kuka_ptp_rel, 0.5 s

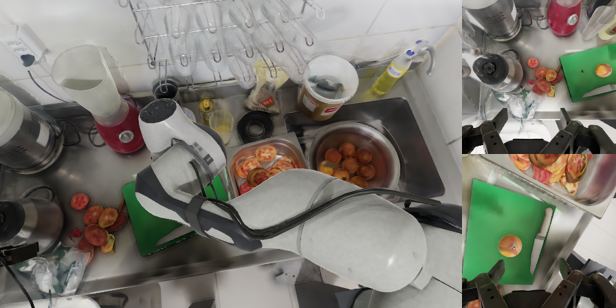R joints 50 29 -3 -92 13 111 101, 409 191 419, -24 0 -97, -84 -50 21, 88. L joints 28 -39 14 -151 0 124 40, 313 552 567, 26 -1 -97, 0 -100 1, 88. Camera 222 97 1207, 35 -5 -94, -16 -99 0

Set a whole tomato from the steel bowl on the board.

R: PTP_REL {A1 -0.01, A2 -0.27, A3 -0.01, A4 -0.22, A5 0.03, A6 0.02, A7 -0.11}
L: GRIP(87.3)
